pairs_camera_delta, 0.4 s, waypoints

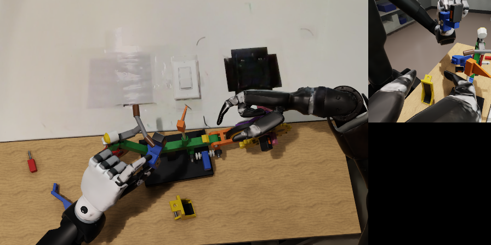R 84 15 882, -73 68 3, -63 -69 36, 38, tips 15 84 171, 14 137 190, 6 91 124, -8 97 116, -31 110 118. L -63 75 845, 84 -53 14, -8 -38 -92, 39, tips -13 92 164, -12 152 170, -3 110 116, 11 112 111, 35 114 109. Camera 1118, 0 -35 -94

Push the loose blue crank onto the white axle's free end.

R: position x=-29 y=+11 z=-15 rotation rx=-7.4 ry=-1.8 rz=-6.7 grip=+6 index index_x=+0 index_y=+0 index_z=+0 | L: position x=+39 y=+14 z=-3 rotation rx=-1.0 ry=+11.1 rz=-0.1 grip=-39 index index_x=+0 index_y=+0 index_z=+0
